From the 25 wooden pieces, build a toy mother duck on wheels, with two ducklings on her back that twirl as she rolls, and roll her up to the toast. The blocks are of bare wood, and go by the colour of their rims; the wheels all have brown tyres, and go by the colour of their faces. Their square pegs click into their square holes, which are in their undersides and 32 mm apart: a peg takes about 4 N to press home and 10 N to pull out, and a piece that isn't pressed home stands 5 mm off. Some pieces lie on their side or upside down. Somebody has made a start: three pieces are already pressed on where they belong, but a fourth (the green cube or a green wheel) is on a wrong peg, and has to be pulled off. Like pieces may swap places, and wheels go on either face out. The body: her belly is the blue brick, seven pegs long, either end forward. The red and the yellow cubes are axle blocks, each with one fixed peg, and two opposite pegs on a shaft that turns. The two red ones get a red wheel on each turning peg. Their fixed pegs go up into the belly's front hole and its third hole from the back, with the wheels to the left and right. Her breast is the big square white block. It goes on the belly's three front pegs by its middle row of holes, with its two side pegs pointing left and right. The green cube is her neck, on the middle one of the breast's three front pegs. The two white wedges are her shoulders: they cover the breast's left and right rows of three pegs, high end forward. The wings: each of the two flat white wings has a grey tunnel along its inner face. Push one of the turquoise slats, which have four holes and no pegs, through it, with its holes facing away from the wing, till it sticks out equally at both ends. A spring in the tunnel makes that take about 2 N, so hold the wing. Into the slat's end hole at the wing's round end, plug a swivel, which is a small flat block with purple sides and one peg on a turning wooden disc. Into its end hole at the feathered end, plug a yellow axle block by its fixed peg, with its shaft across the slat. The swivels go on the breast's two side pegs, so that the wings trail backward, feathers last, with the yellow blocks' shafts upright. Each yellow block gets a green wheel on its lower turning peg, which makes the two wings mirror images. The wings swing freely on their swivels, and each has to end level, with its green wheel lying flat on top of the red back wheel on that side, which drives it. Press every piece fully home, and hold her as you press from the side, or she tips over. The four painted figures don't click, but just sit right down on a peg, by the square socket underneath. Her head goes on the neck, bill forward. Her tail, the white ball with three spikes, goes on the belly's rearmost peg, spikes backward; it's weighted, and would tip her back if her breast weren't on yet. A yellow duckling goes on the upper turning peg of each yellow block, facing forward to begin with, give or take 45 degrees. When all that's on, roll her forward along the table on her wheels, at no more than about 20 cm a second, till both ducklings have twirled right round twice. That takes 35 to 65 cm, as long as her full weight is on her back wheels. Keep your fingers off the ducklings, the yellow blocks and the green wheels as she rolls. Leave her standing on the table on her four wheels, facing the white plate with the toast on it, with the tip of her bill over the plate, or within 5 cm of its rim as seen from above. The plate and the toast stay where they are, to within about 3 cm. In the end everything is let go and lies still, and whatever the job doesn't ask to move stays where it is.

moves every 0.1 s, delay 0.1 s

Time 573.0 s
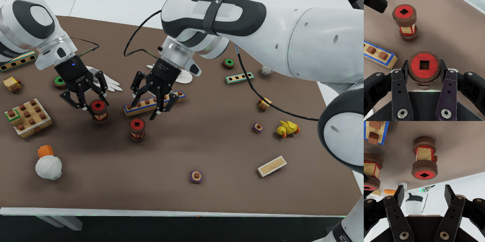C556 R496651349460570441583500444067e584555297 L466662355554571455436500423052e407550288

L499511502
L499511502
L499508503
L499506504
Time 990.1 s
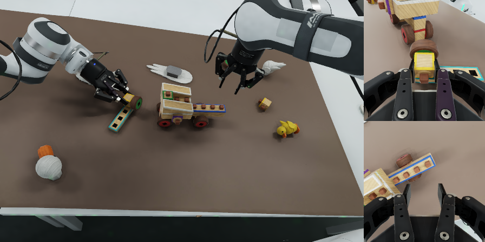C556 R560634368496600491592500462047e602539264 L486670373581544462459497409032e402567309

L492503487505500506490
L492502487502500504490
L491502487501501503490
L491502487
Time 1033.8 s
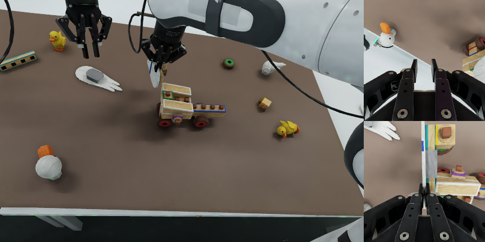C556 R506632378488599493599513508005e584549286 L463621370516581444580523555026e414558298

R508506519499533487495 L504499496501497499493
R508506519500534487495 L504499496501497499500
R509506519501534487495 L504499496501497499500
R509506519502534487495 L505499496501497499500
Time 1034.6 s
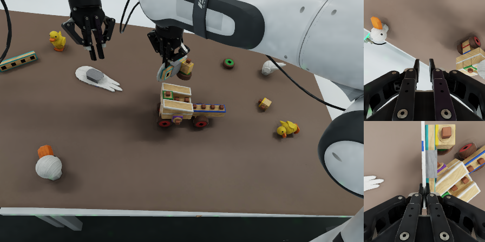C556 R513633385506600497579494438005e579553289 L467621370522581446576520561020e414556296

R512526522505534487495 L508500495501495498492
R513531523506533488495 L509500495501495498500
R514533523507533488495 L510500495502495498495
R514534524509533488495 L510500495502494498500
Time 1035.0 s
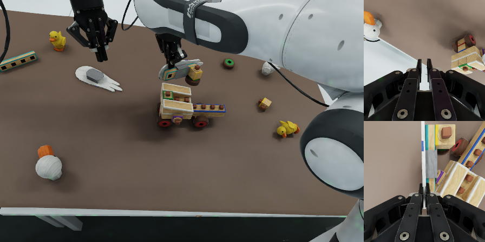C556 R517640389515599498550491414005e575556292 L470622370527581448574518565012e414555294

R513533524510532488495 L511501494502494498494
R511532525511531489495 L512501493502494498500
R508527522509525490495 L513501493502494498494
R506522520508519492495 L514501493502493497500
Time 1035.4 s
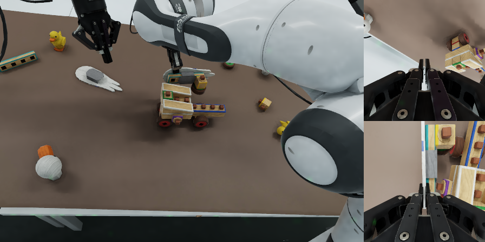C556 R522648392524597500517495402005e572559294 L474623370532581451569515571006e413553291

R503515515506511494495 L515501493502493497494
R501509511504505495495 L516502493502492497500
R499505505503501496495 L517502493501492497500
R499504500502499497495 L518502492501492496500
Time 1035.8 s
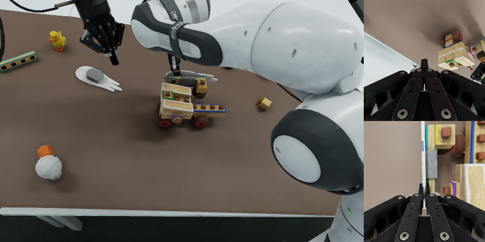C556 R523651393526597500507498400005e570561295 L480624369540580456563511577000e413551288

R500504496502499497495 L519502492501492496500
R502504493502499497495 L520503492501491496500
R504504493502499497495 L521502492501491495500
R505503493502499497495 L523502491501490495500
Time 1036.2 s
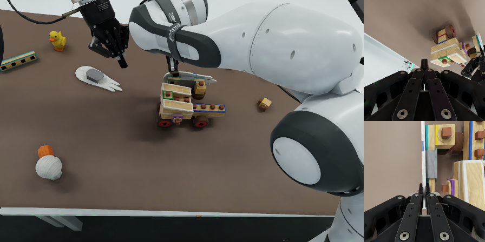C556 R522651392527596500506498400005e570560294 L486625369548578460555508583000e413549285

R505502495502498497495 L524502491501490495500
R505501497502498498495 L525503490501490495500
R505501499502498498495 L526503490501489494500
R505501500502499498495 L527503490500489493500
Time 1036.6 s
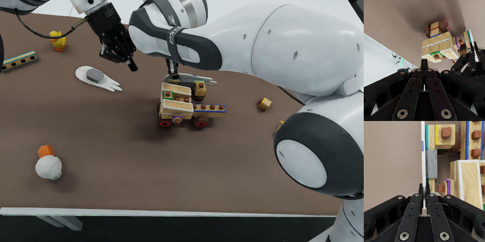C556 R522651390527596501507499400005e570560293 L493627369557575467545505589000e413548282

R504501501501499498495 L528503489500489493500
R504502501501499498495 L529503489500488493500
R503502500 L531504489500488493500
R501502500 L533504489500487493500
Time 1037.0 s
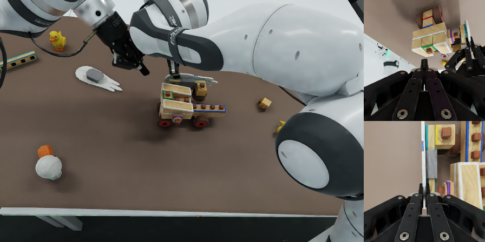C556 R523651391528596501507499400005e570559293 L502629368568569475532503595000e414546278

L532503489500488493500
L531503489500488493500
L529502489501489493500
L527501490501490493500
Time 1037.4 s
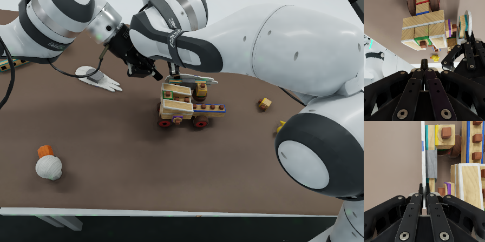C556 R523652391529596502507500400005e570559293 L511631367576563485518502598000e415545276

L522500490502493495500
L518499491502495496500
L513499492503498497500
L509500493504500498500
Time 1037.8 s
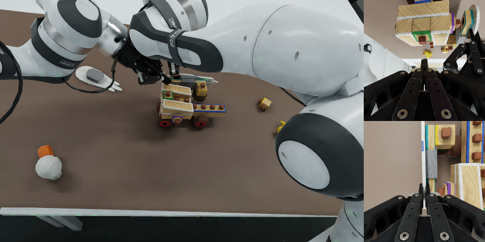C556 R523652390529596502507500400005e570559293 L517632366580559492508504600000e416545274

L507499494504502499500
L506497494504503499500
L506495495504503499500
L506495495504503499500
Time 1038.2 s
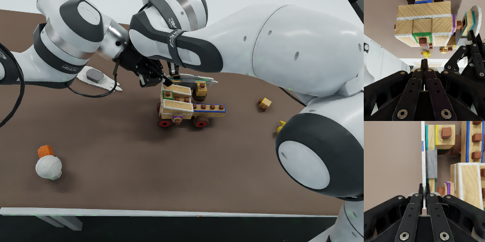C556 R523652390529596502507500400005e570559293 L517633366580559493506504600000e416545274

L506495495504503499500
L506495494504504499500
L505495495503503499500
L503496497502502499500
L500498499
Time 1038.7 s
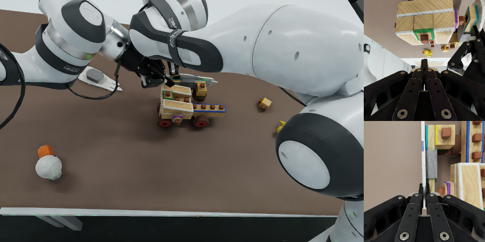C556 R523652390528596502507500400005e570559293 L519632364581559492509501600000e416545273

hold
L498501501
hold
hold
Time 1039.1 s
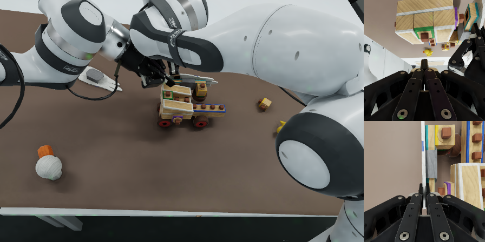C556 R523652390528596502507500400005e571559293 L518632364581559492509500600000e416545273

hold
L500503500
L500506499
L500506500
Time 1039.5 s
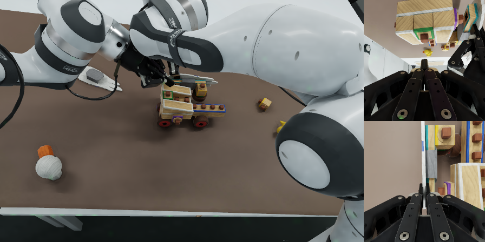C556 R523652390528596502507500400005e571559293 L518633364581558492509500600000e416545273

L501508500
L501509501
L502509502
L502510503
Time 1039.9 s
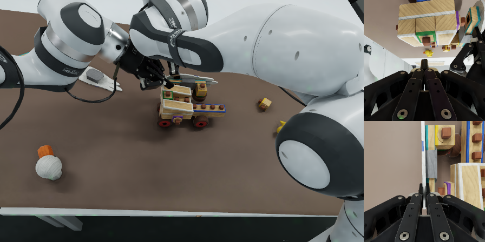C556 R523652390528596502507500400005e571559293 L518634364581558492510500600000e416545273

L502510504
L503508504
L503507504
L504506505
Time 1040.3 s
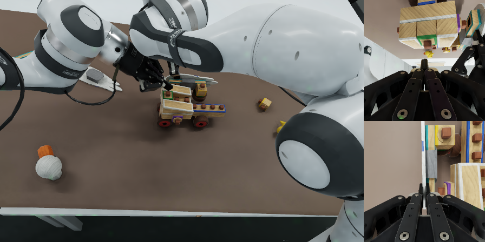C556 R523652390528596502507500400005e571559293 L517635363581558492510500600000e416545273

L504506505
L504505505
L504505505
L504503505
L503500504
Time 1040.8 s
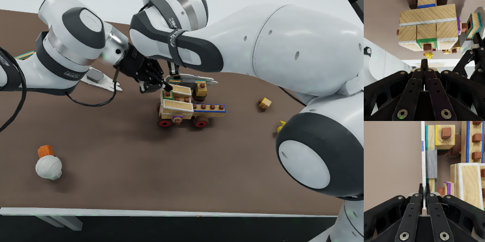C556 R523652390528596502507500400005e571559293 L518637364581559492509500600000e416545274

L503498504
L502498502
L501498501
hold
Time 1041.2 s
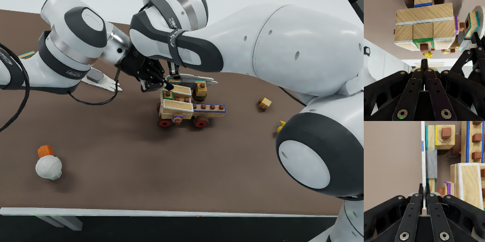C556 R523652390528596502507500400005e571559293 L518637365581558492509500600000e417545275

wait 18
L499503498
L499506498
L499508498
L499510499
L499512499
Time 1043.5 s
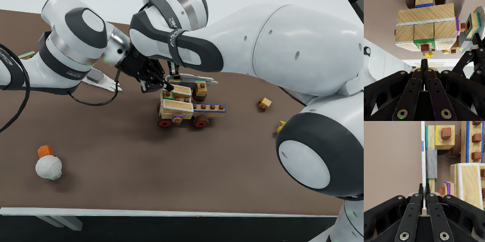C556 R523652390528596502507500400005e571559293 L518638364581558492510501600000e417546275

L499514500
L498517501501500501500
L498519501
L497520502502500502500
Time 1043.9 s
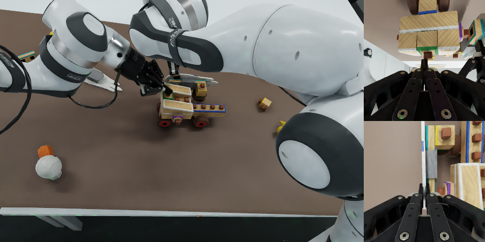C556 R523652390528596502507500400005e571559293 L518640363580559491510502599000e417546276

L496526502502500503500
L496525502502500503500
L495530501501500504500
L495533501501500504500
L494536501501500504500
L494536501501500504500
L494539501501500505500
L493542500501500505500
L492545500501500506500
L492547500501500506500
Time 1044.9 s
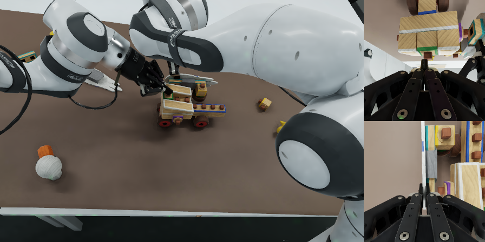C556 R523652390528596502507500400005e571559293 L518640363580559491510501599000e417546276

L491547500501500506500
L491547500500500506500
L491547500500500506500
L491547500500500506500
L491547500500500506500
L491547500500500506500
L491547500500500506500
L491547500500500506500
L491547500500500506500
L491547500500500506500
L491547500500500506500
L491547500500500506500
L491547500500500506500
R501499499500499499495 L491547500500500506500
R502498498 L491547500500500506500
R503498497500499498495 L491547500500500506500
R503497496500498497495 L491547500500500506500
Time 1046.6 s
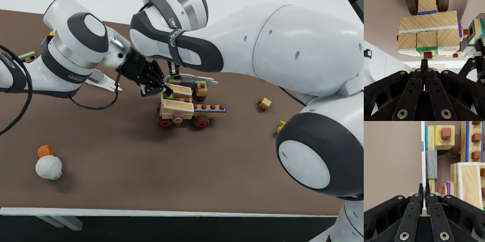C556 R524652390529596502507499400005e570559293 L518640363580559491510501599000e417546276

R502497496 L491547500500500506500
R501497496 L491547500500500506500
R500498497 L491547500500500506500
R500498497 L491547500500500506500
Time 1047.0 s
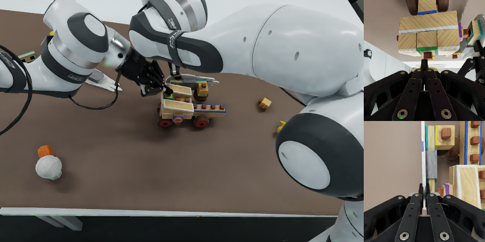C556 R524651390531595502508499400005e570559293 L518640363580559491510501599000e417546276

R500498497 L491547500500500506500
R500498497 L491547500500500506500
R500498497 L491547500500500506500
R501498498 L491547500500500506500
R501498498 L491547500500500506500
R502498499 L491547500500500506500
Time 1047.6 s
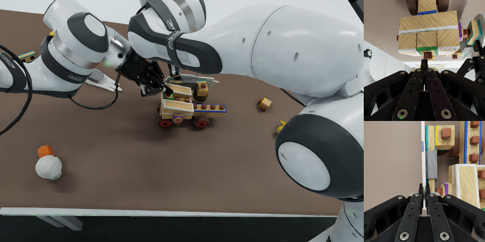C556 R524651390531595502509499400005e570559292 L518640363580559491510501599000e417546276

R502498499 L491547500500500506500
R502498499 L491547500500500506500
R502499499 L491547500500500506500
L491547500500500506500
R501501499 L491547500500500506500
R501501499 L491547500500500506500
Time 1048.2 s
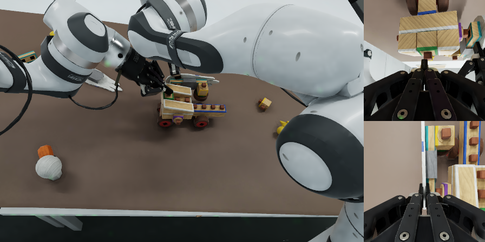C556 R524651389531595502509499400005e570559292 L518640363580559491510501599000e417546276

R501501499 L491547500500500506500
L491547500500500506500
R500501499 L491547500500500506500
L491547500500500506500
L491547500500500506500
L491547500500500506500
L491547500500500506500
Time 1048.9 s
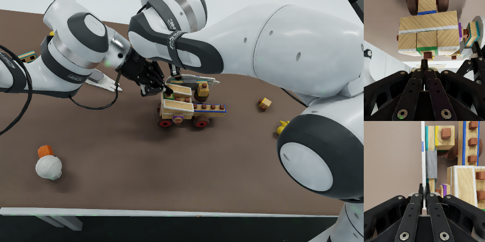C556 R524651389531595502509499400005e570559292 L518640363580559491510501599000e417546276

L491547500500500506500
L491547500500500506500
L491547500500500506500
L491547500500500506500
L491547500500500506500
L491547500500500506500
R499501500 L491547500500500506500
L491547500500500506500
L491547500500500506500
L491547500500500506500
L491547500500500506500
L491547500500500506500
L491547500500500506500
L491547500500500506500
L491547500500500506500
R500500498 L491547500500500506500
R500500496 L491547500500500506500
R500500494499501501495 L491547500500500506500
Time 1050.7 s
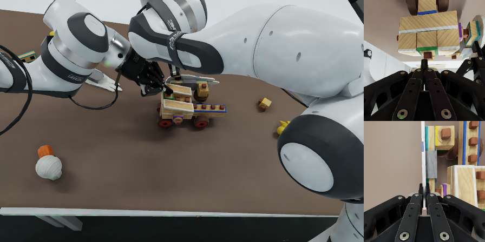C556 R524651389531595502509499400005e571558292 L518640363580559491510501599000e417546276

R501500492 L491547500500500506500
R500500494 L491547500500500506500
R500500495 L491547500500500506500
R500500496 L491547500500500506500
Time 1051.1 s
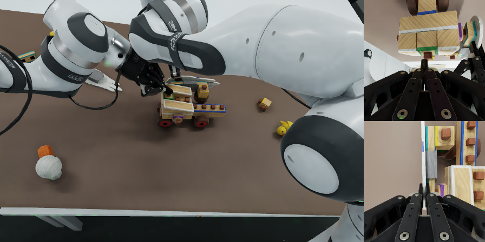C556 R524651388531595502510499400005e571558291 L518640363580559491510501599000e417546276

R500500497 L491547500500500506500
R500500497 L491547500500500506500
R500500497 L491547500500500506500
R500500497 L491547500500500506500
R500500497 L491547500500500506500
R500500497 L491547500500500506500
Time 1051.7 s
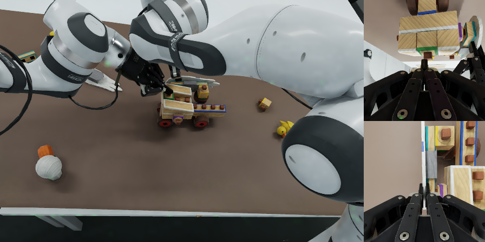C556 R524651388531595502509499400005e571557291 L518640363580559491510501599000e417546276

R500500498 L491547500500500506500
R500500498 L491547500500500506500
R499500498 L491547500500500506500
R499500498 L491547500500500506500
R499500498 L491547500500500506500
R499500498 L491547500500500506500
R499500498 L491547500500500506500
R499500498 L491547500500500506500
R499500498 L491547500500500506500
L491547500500500506500
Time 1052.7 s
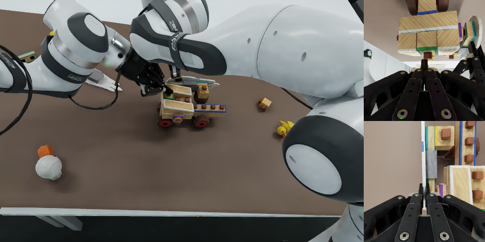C556 R524651387530595502508499400005e571557291 L518640363580559491510501599000e417546276

L491547500500500506500
L491547500500500506500
L491547500500500506500
R500500495 L491547500500500506500
R500500491 L491547500500500506500
R501500491 L491547500500500506500
R501500489499500499495 L490547502500499506500
R501501489498500499495 L490546504501499506500
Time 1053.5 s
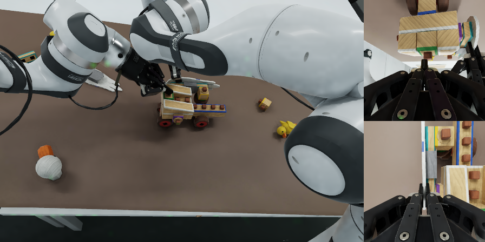C556 R525651386530595501508498400005e572557291 L518640363580559491510501599000e417546276

R501501486 L490546506501499506500
R501501483497500499495 L489546508501499506500
R501501483497500499495 L489546508501499506500
R501501482494499499495 L489546508501499506500
R502501482491498498495 L489546508501499506500
R501501481493499498495 L489546508501499506500
R500502482495499499494 L489546508501499506500
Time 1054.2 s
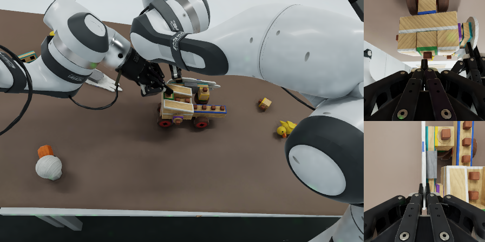C556 R526651386531595499508497400006e572557291 L519640363580559491511501599000e417546276

R497502483496499499494 L488546508501498506500
R497502483496499499494 L488546509501498506500
R497502483496499499494 L488546509501498506500
R497502483496499499494 L488546509501498506500
R497502483496499499494 L488546509501498506500
R497502483496499499494 L488546508501498506500
R497502483496499499494 L488546508501498506500
R497502483496499499494 L488546508501498506500
R497502483496499499494 L488546508501498506500
R497502483496499499494 L488546508501498506500
R497502483496499499494 L488546508501498506500
R497502483496499499494 L488546508501498506500
R497502483496499499494 L488546508501498506500
R497502485497499499494 L490541507501499505500
R498501487497499499494 L491535506501499504500
R498501489 L492529505501499504500
R498501492498499500494 L494523503500499503500
R498501492 L494523503500499503500
R499501493 L495519502
R499500495 L496515502500499502500
R499500496499500500494 L496512501
R499500496 L496512501
R499500497 L497509500
R499500498 L498506500500500501500
R500500499 L498503499
R500500500 L499501498
L499501499
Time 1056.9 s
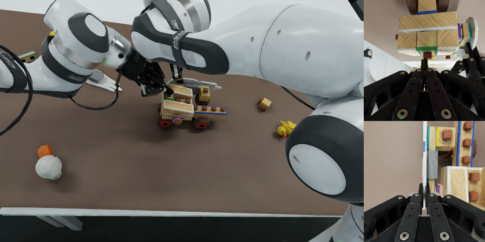C556 R526651385531595499507496400006e572557291 L519640363580559491511501599000e417546276

R500500501500500500514
R500500501500500500507
R500500501500500500507
R500500504
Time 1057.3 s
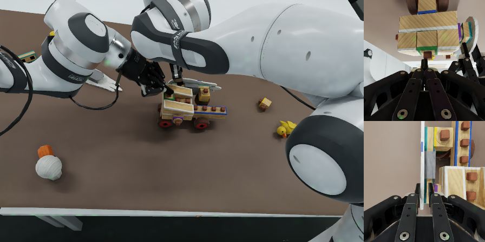C556 R526651384531595498507495400014e572557291 L519640363580559491511501599000e417546276

R500501505
R500502505
R500502505
R500502505
R500502505
R500502504
R500502504
R500502504
R500502504
